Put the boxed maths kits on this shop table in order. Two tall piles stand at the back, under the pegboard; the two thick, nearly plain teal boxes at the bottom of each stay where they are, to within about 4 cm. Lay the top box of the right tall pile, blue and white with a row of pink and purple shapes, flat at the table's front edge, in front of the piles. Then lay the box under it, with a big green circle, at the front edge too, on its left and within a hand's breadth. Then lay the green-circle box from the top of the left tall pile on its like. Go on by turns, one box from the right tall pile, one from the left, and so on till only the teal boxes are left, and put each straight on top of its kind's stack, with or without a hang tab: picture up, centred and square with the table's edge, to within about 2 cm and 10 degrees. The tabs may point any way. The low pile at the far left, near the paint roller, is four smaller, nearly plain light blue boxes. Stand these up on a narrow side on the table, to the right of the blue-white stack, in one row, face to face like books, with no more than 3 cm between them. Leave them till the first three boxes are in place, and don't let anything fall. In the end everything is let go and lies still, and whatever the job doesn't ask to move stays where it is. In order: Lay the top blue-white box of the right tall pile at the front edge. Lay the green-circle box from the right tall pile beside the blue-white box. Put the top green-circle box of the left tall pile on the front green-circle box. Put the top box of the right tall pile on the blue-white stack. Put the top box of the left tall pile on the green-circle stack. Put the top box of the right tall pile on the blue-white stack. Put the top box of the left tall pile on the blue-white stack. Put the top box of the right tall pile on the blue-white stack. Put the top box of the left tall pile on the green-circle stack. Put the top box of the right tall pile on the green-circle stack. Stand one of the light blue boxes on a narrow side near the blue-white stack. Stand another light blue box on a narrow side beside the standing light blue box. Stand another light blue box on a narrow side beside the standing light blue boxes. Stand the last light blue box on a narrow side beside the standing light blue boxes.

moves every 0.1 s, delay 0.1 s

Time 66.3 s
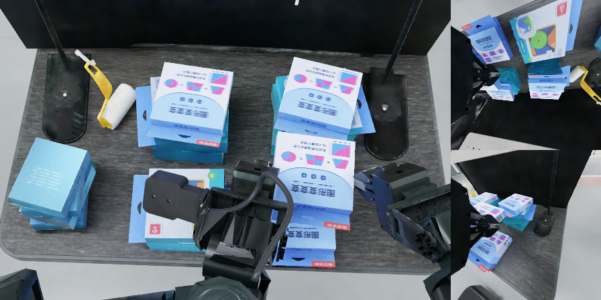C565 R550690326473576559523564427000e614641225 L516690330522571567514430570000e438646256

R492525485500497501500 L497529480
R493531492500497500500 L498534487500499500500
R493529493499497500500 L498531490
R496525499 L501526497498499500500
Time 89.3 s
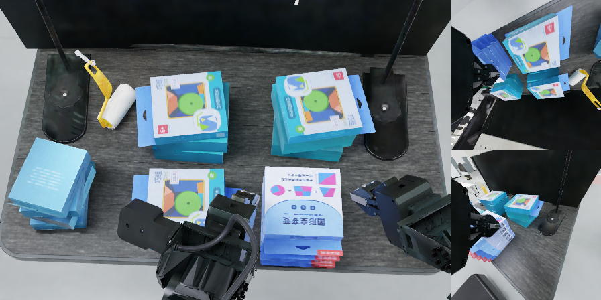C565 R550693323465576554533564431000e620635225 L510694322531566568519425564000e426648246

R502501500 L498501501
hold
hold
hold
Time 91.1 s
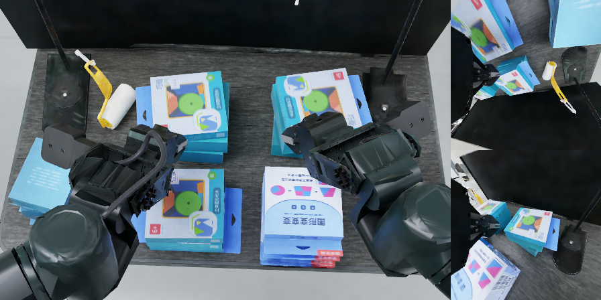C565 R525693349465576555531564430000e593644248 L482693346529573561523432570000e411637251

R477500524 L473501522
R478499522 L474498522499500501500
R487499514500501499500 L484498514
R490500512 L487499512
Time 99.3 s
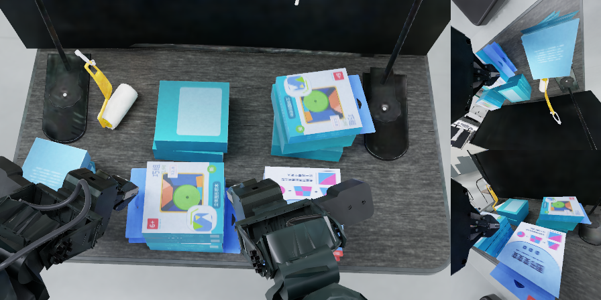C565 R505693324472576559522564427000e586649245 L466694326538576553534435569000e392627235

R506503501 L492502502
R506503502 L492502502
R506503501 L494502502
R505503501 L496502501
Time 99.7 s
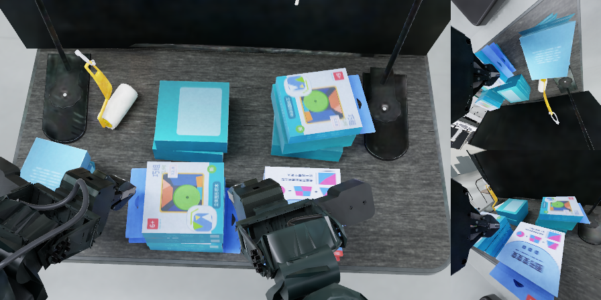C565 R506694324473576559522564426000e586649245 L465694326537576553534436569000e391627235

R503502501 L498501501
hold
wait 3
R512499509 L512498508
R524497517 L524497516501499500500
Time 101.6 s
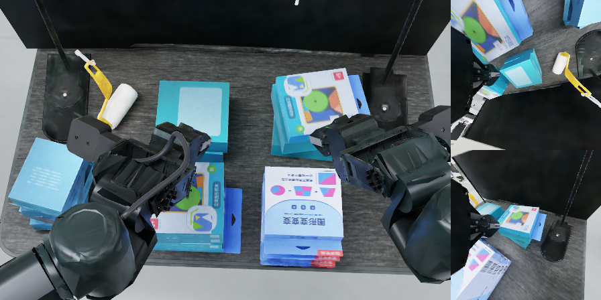C565 R538693348467577555529564429000e604638247 L494693346535571561528430565000e418642251

R529498523501498500500 L526500514502499498500
R527498522500498500500 L527499515
R528499522500498500500 L526500516502499499500
R526498521 L527499515
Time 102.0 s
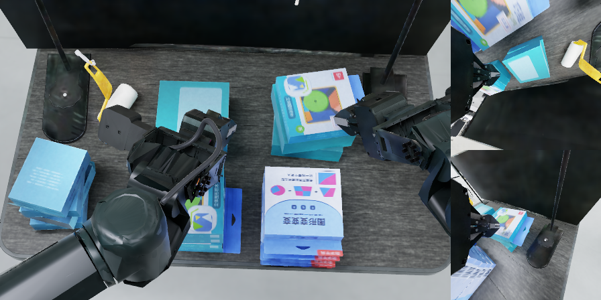C565 R548694356465577554533564430000e605633251 L504694353535569564526427564000e428643256

R517499513 L517500508
R512499510500499500500 L513500508
R510500510 L514501509
R512501510 L515501507501500500500
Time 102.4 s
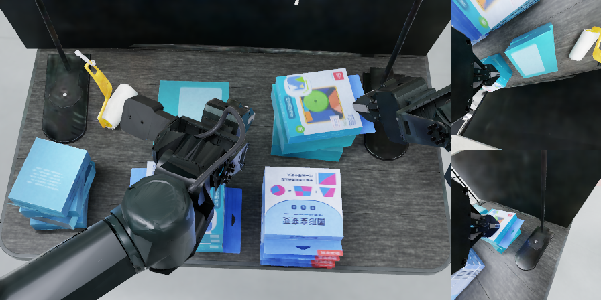C565 R556694362464577553534564431000e605631254 L511694357535568565525427563000e436643259

R508501507 L512500506
R506501506 L510501504
R505500505 L509500504
R503500504 L509500503
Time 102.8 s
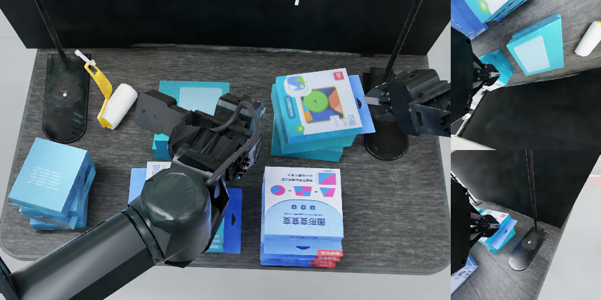C565 R560694365464577554534564431000e604629256 L514694360534567566525426563000e441642261

R503500505 L508500504
R503500505 L508500504
R503500503 L507500503
L505500500
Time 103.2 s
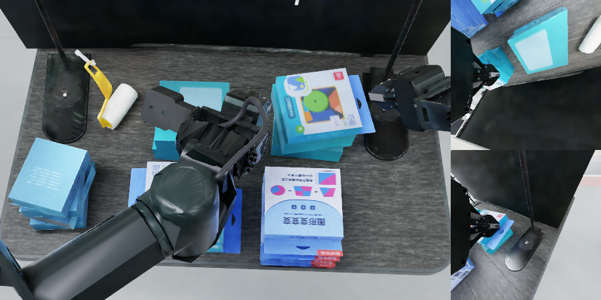C565 R562694366464577554534564431000e603628257 L517695361534567566525426563000e443641262

L503500499
R498500500 L502500499
R498499500 L502500499
R498500500 L502500499
R499500500 L502500499
hold
Le498497503
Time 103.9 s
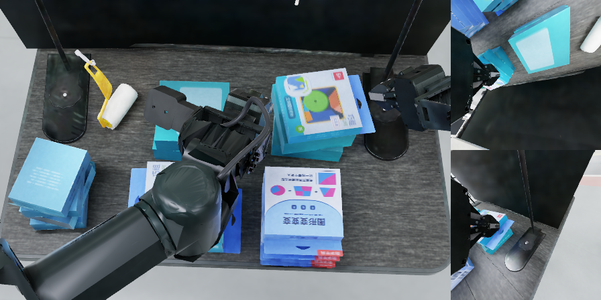C565 R562694367464577553534564431000e603628258 L517695361535567565525426563000e444641262

Le498497503
L498498502
L498500501
hold
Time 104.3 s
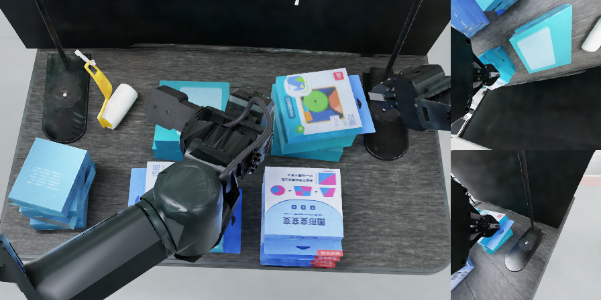C565 R562694367464576553534564431000e603628258 L518695361535567565525426562000e444641263

hold
hold
hold
hold
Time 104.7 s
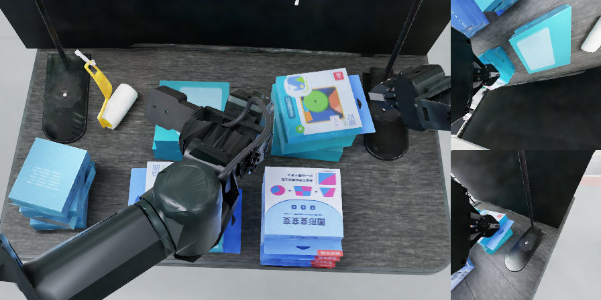C565 R562694367464576553534564431000e602628258 L518695361535567565525426563000e444640263

R497505506 L502505507
R494511512 L503511513
R494515508 L506515509
R499517502 L507516503
R501517499 L507516499
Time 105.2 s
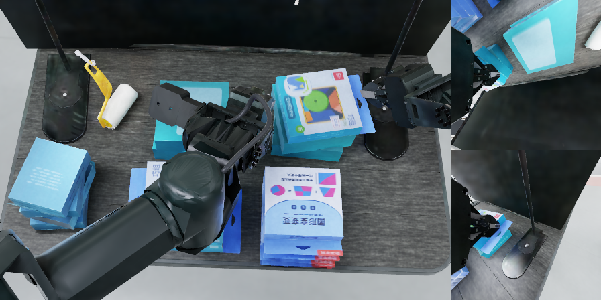C565 R560699370464576554533564431000e598629262 L519699365535567566525426562000e448639265

R498516499 L505515499
R495509499 L506510500
R493504498 L509505500
R492502498 L510500500
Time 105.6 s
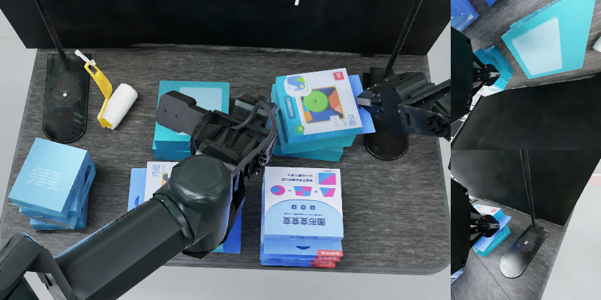C565 R559703370464576554533564431000e595629262 L521704365534567566525426563000e453639265

R492502498 L510500500e505494506
R494498498 L506497500e500494506
R494495498 L506492499
R495486499 L506483499
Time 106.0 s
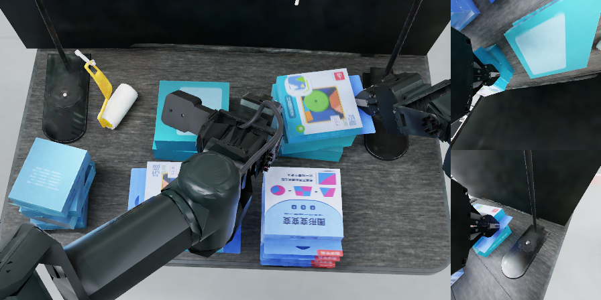C565 R558703369465577554533564431000e595630262 L522704365534568566525426563000e454638266

R495478500 L506476499
R495483500 L506482500
R494493500 L505492500
R494500499 L504498499
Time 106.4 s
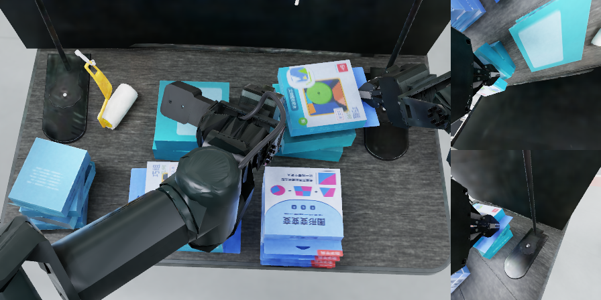C565 R558697369465577554534564431000e598629261 L522698365534567566525426563000e452637267

R494500499 L505498499
R494499499 L505498499
R495499499 L505498499
R495499499 L505498499
R495499499 L504498499
R496500499 L504499499
R497500499 L504499499
R497500499 L504499499
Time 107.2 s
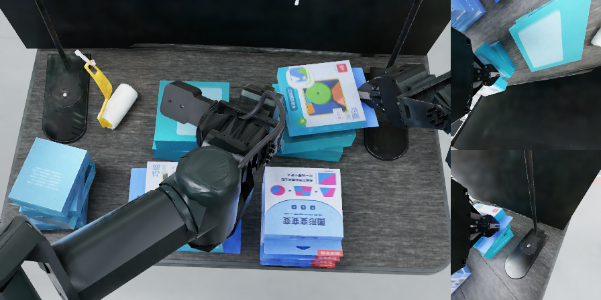C565 R558698369465577554533564431000e598629260 L522698366534567566525426563000e451637267

R497499500 L504498499
R497499500 L504498499
R497499500 L504498499
R497499500 L504498499
R497499500 L504499499
R497499500 L504499499
R497499500 L504498499
R497499500 L504498499
R485494492 L492493491
R474489484 L481488484501502499500
R471489482 L478490484
R471491481501500501500 L478493482
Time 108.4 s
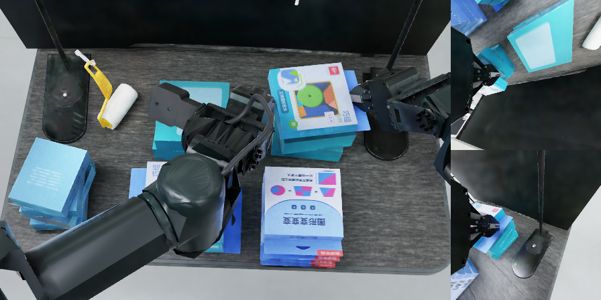C565 R553695366465577554533564430000e600631258 L517695362535567566525426562000e443638265

R470492479 L477493480500503499500
R467493475500501500500 L474494479499504500500
R479495485 L485496486
R479496485500500501500 L486497486500502499500
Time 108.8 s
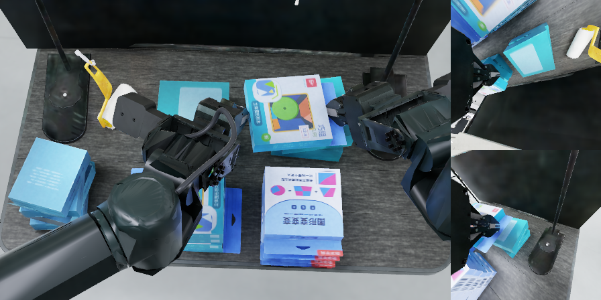C565 R543692358467577555531564430000e601635253 L507692356537567565527426561000e428639261

R474495479500502500500 L481496481500503499500
R467494474500502501500e491517488 L473497479500504500500
R477497483e493512492 L484499487
R478498484500501501500 L485499486499503500500
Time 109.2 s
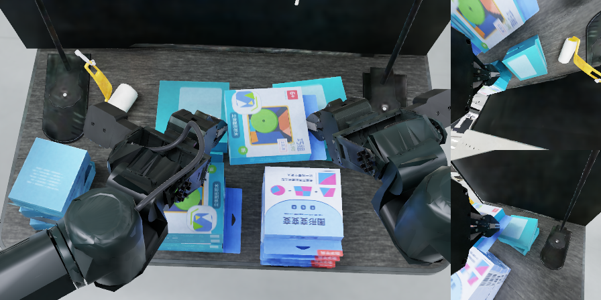C565 R534690351469577556529564429000e599639250 L498690350539567564529426560000e418638256

R476496480501502500500 L483496480499504499500
R466497473500501501500 L473497479500503500500
R478500482 L485499486
R478500483500500500500 L485500486500503499500
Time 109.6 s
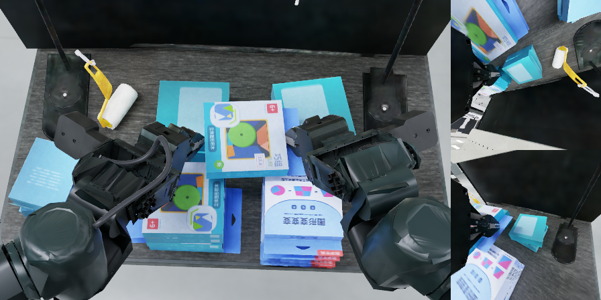C565 R525688344471576558525564428000e596643247 L490689344541567562531426559000e408635251

R475499479500502500500 L482498480500504499500
R466499472499502501500 L473500478499503500500e474491477
R479500482 L486500485e486496485
R479502483e486510493 L485501485499502500500
